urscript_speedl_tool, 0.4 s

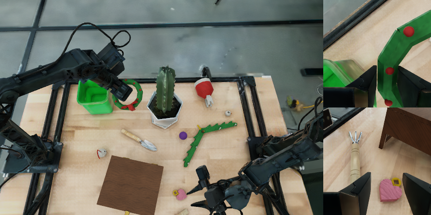R 120 767 -19, -84 49 -24, -36 -15 92, 35. L -170 683 391, 21 95 24, 79 -2 -61, 20. Camera 843, 1 91 41, 100 -1 0

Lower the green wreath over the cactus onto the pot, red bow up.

speedl(in_tool([0.063, 0.153, -0.056, -0.84, -0.36, -0.35]), a=5) # right
rq_move(141) # right
speedl(in_tool([-0.096, 0.172, -0.023, -0.05, 0.68, -0.59]), a=5) # left
rq_move(230) # left
